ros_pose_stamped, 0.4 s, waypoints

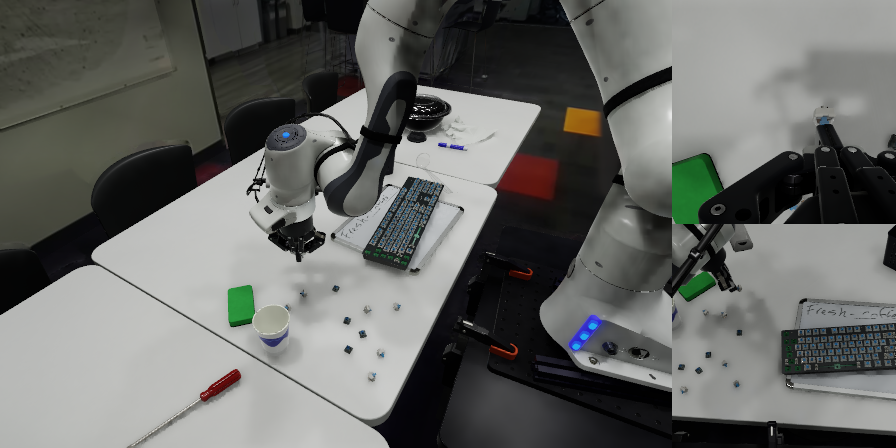R 575 35 87, 13 -17 -98, -91 -41 -5, 2. Camera 154 567 689, 41 -68 -60, -87 -50 -2
pose: {position: {x: 0.5755, y: 0.0351, z: 0.0872}, orientation: {x: 0.832, y: -0.544, z: 0.102, w: 0.036}}
gripper: {position: 0.0023}

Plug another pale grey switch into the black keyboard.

pose: {position: {x: 0.5049, y: -0.0486, z: 0.0943}, orientation: {x: 0.776, y: -0.611, z: -0.093, w: -0.127}}
gripper: {position: 0.0002}
